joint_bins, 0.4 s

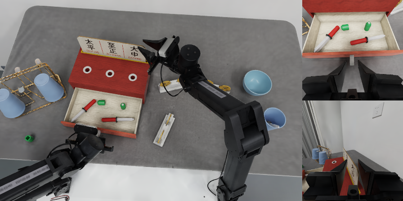R joints 26 113 75 39 -36 -2, 477 30 238, 48 88 -2, 88 -48 1, 33. L joints -50 47 17 -30 -25 -36, 178 195 41, 61 -8 -79, -12 -99 0, 32. Camera -1 -8 876, 38 0 -92, 5 -100 2

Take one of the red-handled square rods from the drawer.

128 128 128 128 128 128 97 193 121 171 87 179 204 95
